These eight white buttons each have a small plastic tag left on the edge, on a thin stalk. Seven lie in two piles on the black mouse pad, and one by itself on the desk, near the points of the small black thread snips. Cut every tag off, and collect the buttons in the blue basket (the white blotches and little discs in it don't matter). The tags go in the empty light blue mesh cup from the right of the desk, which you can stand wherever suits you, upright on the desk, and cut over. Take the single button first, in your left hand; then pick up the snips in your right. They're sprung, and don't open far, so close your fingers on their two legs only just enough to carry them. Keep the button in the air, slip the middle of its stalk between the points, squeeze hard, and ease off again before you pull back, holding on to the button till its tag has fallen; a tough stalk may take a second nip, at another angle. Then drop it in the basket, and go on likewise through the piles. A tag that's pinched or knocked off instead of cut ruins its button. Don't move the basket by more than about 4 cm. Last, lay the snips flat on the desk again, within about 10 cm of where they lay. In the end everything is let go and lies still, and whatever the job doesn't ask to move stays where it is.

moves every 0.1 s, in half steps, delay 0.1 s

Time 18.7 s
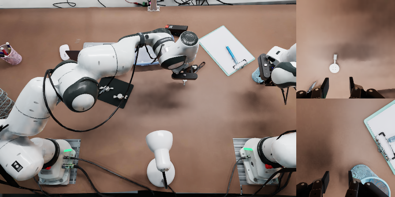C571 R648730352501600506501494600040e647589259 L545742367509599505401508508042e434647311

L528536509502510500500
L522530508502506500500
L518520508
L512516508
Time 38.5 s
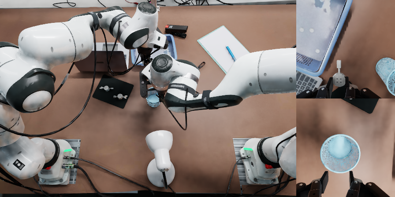C571 R513725333503600509494491599044e605600285 L489721374493600496551500414027e411610302

R545518537492480506500
R549516543492480506500
R553516549492480506500
R547514545494482506500
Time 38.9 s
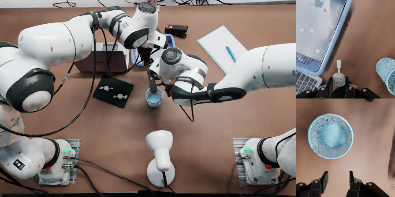C571 R522728340504600507484493599044e608599287 L489721374493600496551500414027e411610302

R549516549494480506500
R551516549494480506500
R545516543494482508500
R549516549494482508500
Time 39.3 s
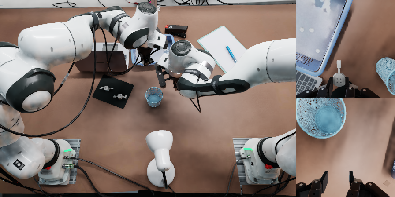C571 R531730348504600506475495597044e611599289 L489721374493600496551500414027e411610302

R551516551494480508500
R547514547496482506500
R549514551496480506500
R549516553496480506500
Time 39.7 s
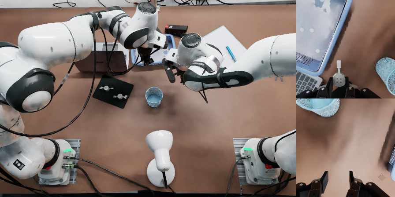C571 R541732357504600505467496594044e613599291 L489721374493600496551500414027e411610302

R543516549496482508500
R547520553496482508500
R549522555494480508500
R541522551494480508500
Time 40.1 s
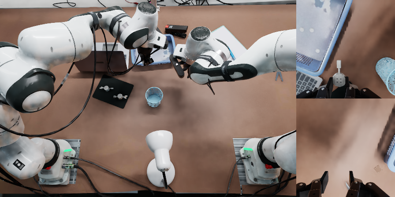C571 R550733365504600505458497591044e616599293 L489721374493600496551500414027e411610302

R543526557494480508500
R543530561496480508500
R535532557496482508500
R537534563496482508500
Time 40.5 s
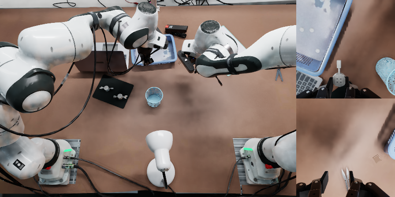C571 R560734372504600504450498587044e619599296 L489721374493600496551500414027e411610302

R539534567494480508500
R533532565494482508500
R531540569496482508500
R523546564496482508500
